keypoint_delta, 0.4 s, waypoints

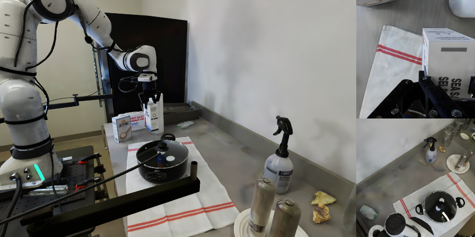R -165 329 1028, -1 100 0, 84 1 54, 45. Camera 564, 0 36 93, 100 0 0

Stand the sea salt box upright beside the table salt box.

R442546516536501523468500481
